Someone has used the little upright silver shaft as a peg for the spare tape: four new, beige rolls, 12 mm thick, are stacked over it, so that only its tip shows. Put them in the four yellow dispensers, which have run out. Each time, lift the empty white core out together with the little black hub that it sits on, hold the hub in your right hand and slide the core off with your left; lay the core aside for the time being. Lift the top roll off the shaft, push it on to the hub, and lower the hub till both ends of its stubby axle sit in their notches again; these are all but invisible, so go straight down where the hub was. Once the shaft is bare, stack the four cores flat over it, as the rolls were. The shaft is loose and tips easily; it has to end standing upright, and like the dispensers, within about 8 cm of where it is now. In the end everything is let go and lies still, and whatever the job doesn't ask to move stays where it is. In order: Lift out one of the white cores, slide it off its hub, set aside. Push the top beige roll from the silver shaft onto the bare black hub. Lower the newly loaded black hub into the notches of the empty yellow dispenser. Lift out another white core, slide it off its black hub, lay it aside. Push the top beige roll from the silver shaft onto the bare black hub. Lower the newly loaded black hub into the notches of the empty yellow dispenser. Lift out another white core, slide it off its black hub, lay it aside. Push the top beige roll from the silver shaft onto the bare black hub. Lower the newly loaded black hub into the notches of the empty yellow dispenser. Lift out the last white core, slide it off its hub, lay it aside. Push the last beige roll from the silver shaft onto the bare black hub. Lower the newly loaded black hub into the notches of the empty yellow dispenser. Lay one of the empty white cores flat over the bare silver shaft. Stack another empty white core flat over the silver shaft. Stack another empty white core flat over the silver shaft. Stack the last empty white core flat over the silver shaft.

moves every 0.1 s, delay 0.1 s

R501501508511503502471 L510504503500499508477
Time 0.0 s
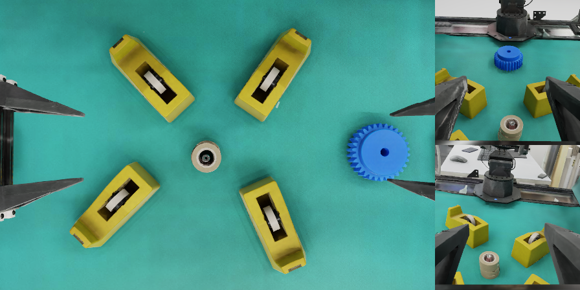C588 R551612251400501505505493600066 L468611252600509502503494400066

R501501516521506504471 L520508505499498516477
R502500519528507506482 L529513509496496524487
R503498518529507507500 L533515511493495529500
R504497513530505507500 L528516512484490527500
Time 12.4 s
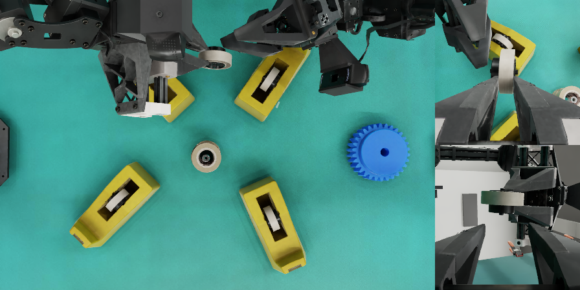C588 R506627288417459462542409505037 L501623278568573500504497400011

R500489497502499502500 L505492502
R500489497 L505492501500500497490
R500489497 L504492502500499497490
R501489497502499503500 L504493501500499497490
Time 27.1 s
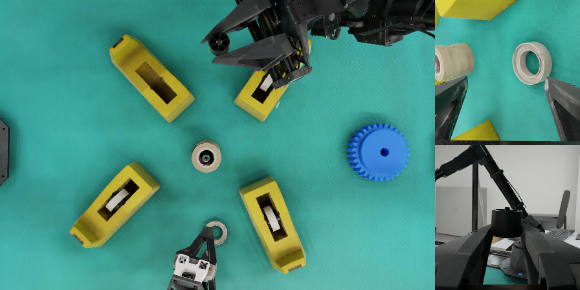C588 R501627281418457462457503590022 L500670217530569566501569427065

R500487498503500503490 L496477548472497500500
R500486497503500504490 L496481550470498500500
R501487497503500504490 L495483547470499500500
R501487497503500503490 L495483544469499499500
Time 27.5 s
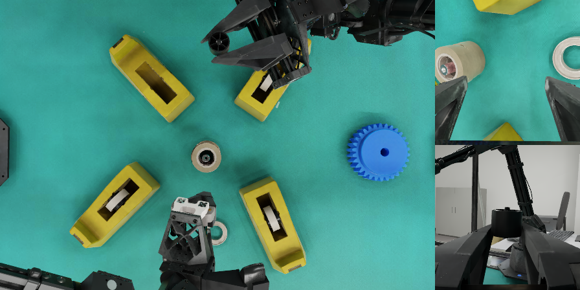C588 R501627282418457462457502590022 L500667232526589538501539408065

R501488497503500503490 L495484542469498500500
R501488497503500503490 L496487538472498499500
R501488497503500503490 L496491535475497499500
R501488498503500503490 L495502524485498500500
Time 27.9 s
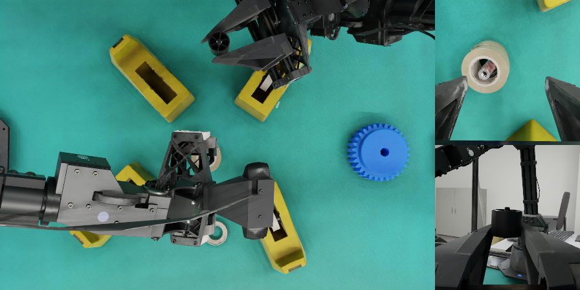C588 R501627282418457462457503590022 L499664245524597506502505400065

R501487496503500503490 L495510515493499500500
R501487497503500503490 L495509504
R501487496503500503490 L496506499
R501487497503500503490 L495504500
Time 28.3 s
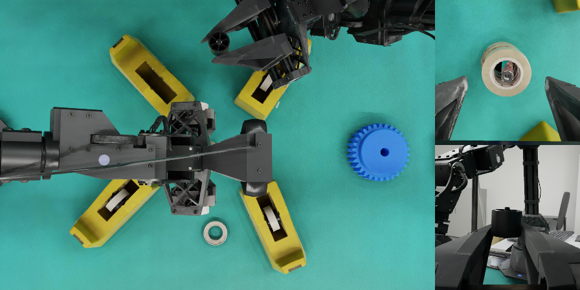C588 R501627282418457462457503590022 L500665248525597500504498400065

R501487497503500503490 L496504500
R501486498503500504490 L496504501
R501487497503500503490 L495503501
R501487498503500503490 L495503501
R501487496503500503490 L496502501
R501487497503500503490 L495503500
R501487497503500503490 L495503500
R501487497503500503490 L496502501
R501488496503500503490 L495503501
R501486496503500503490 L495503501
R501487497503500503490 L495503501
R501488497503500503490 L495502500
R501486497503500503490 L496502500
R501488497503500503490 L495502500
R501487496503500503490 L495503500
R501487497503500503490 L496502501
R501486497503500503490 L496502501
R501487497503500503490 L495502499
R501487497503500503490 L495502501
R502487497503500503490 L496502501
R501487497503500503490 L495503500
R502487497503500503490 L496502500
R501487497503500503490 L496509500502502501500
R501488497503500503490 L495516498502503501500
R501486496503500503490 L496519498502503501500
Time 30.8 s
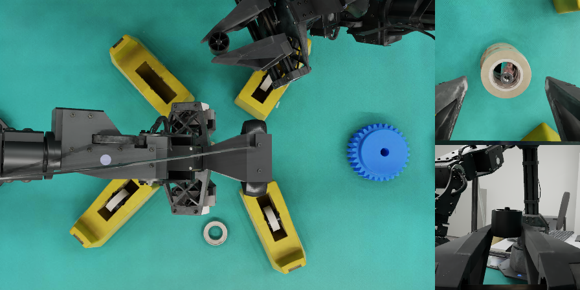C588 R501627282418457462457502590022 L500668248525597500503499400065

R501487497503500503490 L495519497501503502500
R501486497503500504490 L496515499
R501487497503500503490 L495513498
R501487497503500503490 L495510498
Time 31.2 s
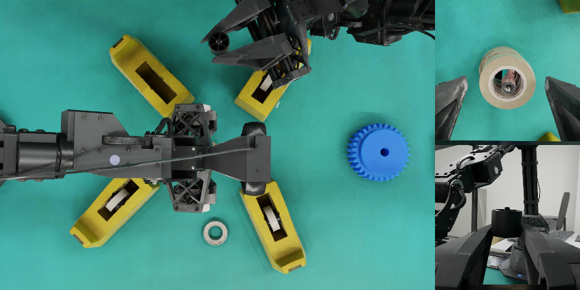C588 R501627282418457462457502590022 L500672248525597500502499400065

R501487497503500503490 L494507498
R501487497503500503490 L495504498
R501487497503500503490 L494504498
R501488496503500503490 L495504497
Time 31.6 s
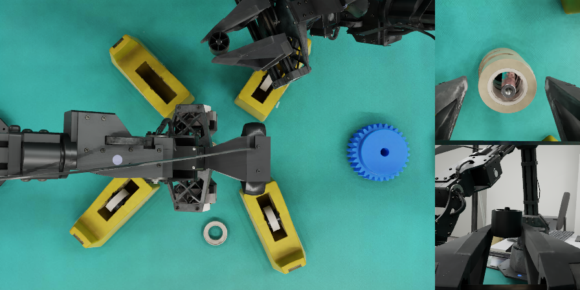C588 R501627282418457462457502590022 L500673248525597500502500400065

R501488496503500503490 L495503497
R501487496503500503490 L495504498
R501487497503500503490 L495503497
R501487497503500503490 L495502498
R501488497503500503490 L495502497
R501488496503500503490 L495502498
R502487497503500503490 L495503498
R501487497503500503490 L494503497
R502486498503500503490 L495503497
R502488497503500503490 L495502497
R501487498503500503490 L495503497
R501488498503501503490 L495503497
R502486497503500503490 L495503498
R501487496503500503490 L495503498
R501487496503500503490 L495503498
R502487497503500503490 L495503498
R501487496503500503490 L495502497
R501488496503500503490 L495502498
R502488498503500503490 L494503498
R502487497503500503490 L495502497
R502487497503500503490 L497501498
R501488496503500503490 L498501499
R502488497503500503490
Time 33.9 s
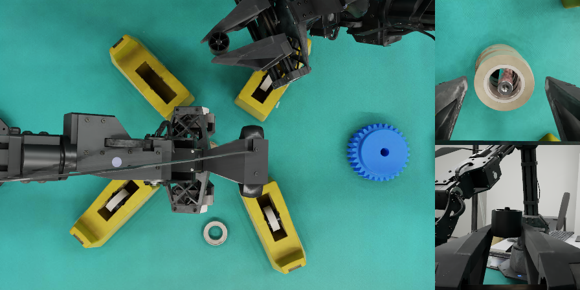C588 R501627282418457462457502590022 L499674248524597500501500400065

R501487497503500503490 L498500500
R502487497503500503490
R501487498503500503490
R501487497503500503490
R501487496503500503490 L500496500500500498460
R502487497503500503490 L502492500500500497460
R501487496503500503490 L501492499500500497460
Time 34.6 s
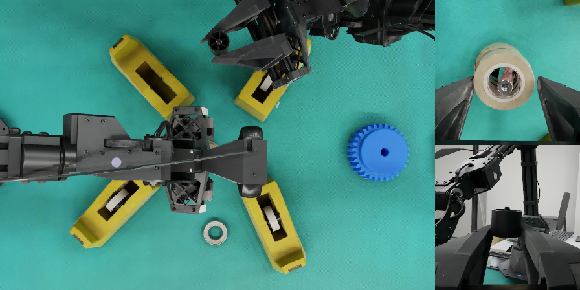C588 R501627282418457462457502590022 L498674248524597500501500400047

R501488497503500503490 L502491499500500497460
R501487497504500503490 L502493500500499498460
R501487497503500503490 L502493499500500498460
R501487497503500503490 L504485499
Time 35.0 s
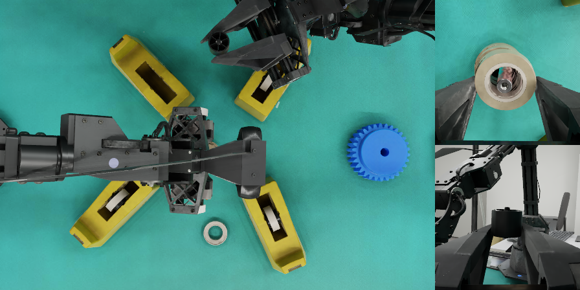C588 R501627281418457462457502590022 L498674248524597500501500400047

R501488497503500503490 L507476499500499496490
R501486498503500503490 L507467499500499497490
R502488497503500503490 L508458500500499496490
R502487497504500503490 L507446503499497496490
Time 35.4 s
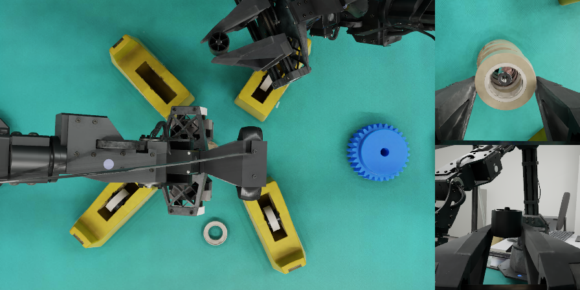C588 R501627281418457462457502590022 L498668248524597501501501400047

R501488497503500503490 L507435509499495494490
R502486496503500503490 L507429517500491492490
R501486498503501503490 L507427523500488491490
R501487497503500503490 L507427528500486490490
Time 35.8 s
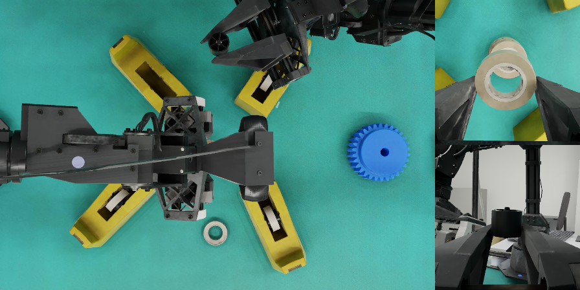C588 R501627281418457462457502590022 L500648251529596502508500400047

R501487497503500503490 L505428528500486490490
R502487496503500503490 L505427528501486489490
R502487496503500503490 L505428530502486490490
R502487496503500503490 L506441539502489492490
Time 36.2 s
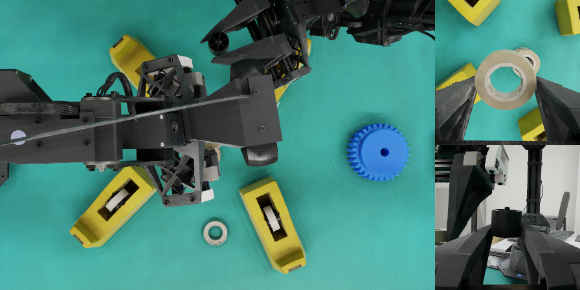C588 R500627282418457462457502590022 L502626260536593508523500403047

R502487497503500503490 L507453549501491493490
R502487497503500503490 L506473552500494496490
R501486496503500503490 L505487549500496497490
R501488497503500503490 L505498538
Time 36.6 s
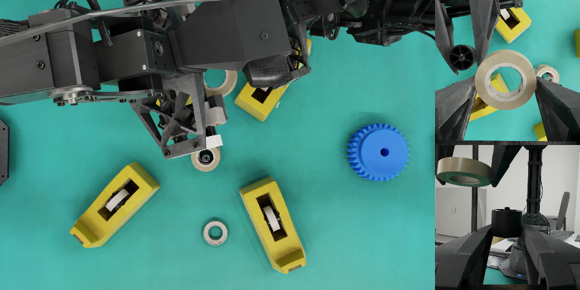C588 R500627282418457462457502590022 L503616276540591512530500404047

R502487496503500503490 L505500530
R502487497503500503490 L506498518
R501487497503500503490 L505497510
R502487496503500503490 L505495504
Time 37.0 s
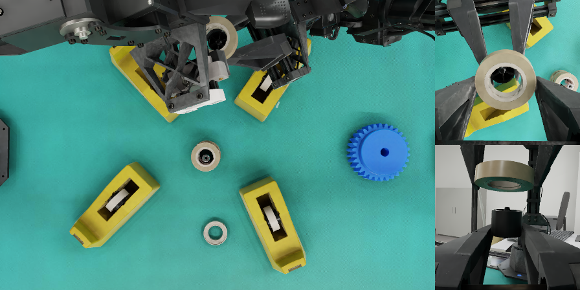C588 R500627282418457462457502590022 L503617282539591512530499405047

R502487497503500503490 L505495504
R501486498503500503490 L505495504
R502487497503500503490 L504495503
R501487496503500503490 L504496504
R501488497503500503490 L504496504
R501488497503500503490 L504495503
R502487497503500503490 L504496504
R502487496503500503490 L504495504
R501488497503500503490 L504496503
R501486497503500503490 L504496504
R502487496503500503490 L504495504
R502486497503500504490 L504496504
R502487497503500503490 L504495504
R502488498503500503490 L504495504
R501487496503500503490 L504496504
R501487496503500503490 L504495504
R501487498503500503490 L504494504
R501487497503500503490 L505495503
R502486499503501503490 L504496503
R501488496503500503490 L503496503
R501486496503500503490 L503497504
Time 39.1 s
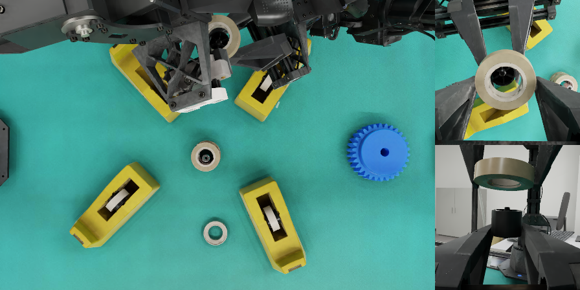C588 R501627281418457462457502590022 L504617282540591512530499405047

R502486497503500503490 L503496503
R501487496503500503490 L500500504
R501486497503500503490 L499502503
R501488496503500503490 L496504504500499500490
R501487497503500503490 L494505503
R502486496503500503490 L494505502
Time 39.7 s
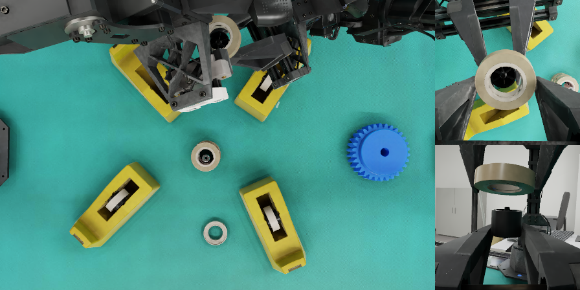C588 R501627282418457462457502590022 L504619282540591512530499405047

R501487496503500503490 L496505503
R501487497503500503490 L497504503
R502487497503500503490 L497501502
R501487497503500503490 L497502501
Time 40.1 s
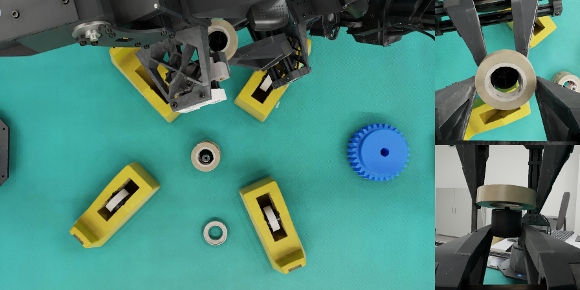C588 R501627281418457462457502590022 L503622283539591512531499405047

R501487497503500503490 L497502502
R502487497503500503490 L500502503
R502486498503501503490 L503500503
R501487497503500503490 L505500504
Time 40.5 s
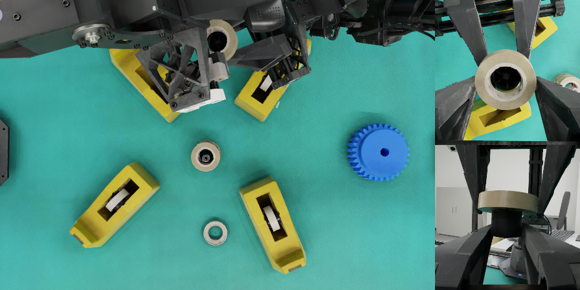C588 R500627281418457462457502590022 L503622283540591512531499405047

R502487498503500503490 L506501504
R502486498503501503490 L506501503499499501490
R501487497503500503490 L505500503498499505490
R501486497503500503490 L504499503497499508490
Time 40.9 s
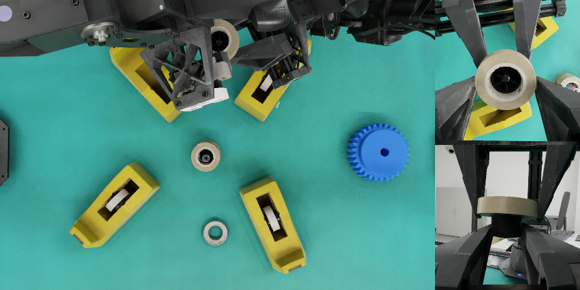C588 R501627282418457462457502590022 L504624283537592511531499405047

R501486496503500503490 L503501502497499509490
R501487496503500503490 L502502502497499509490
R501486496503500503490 L500505501498499507490
R501486496503500503490 L500504501498500504490
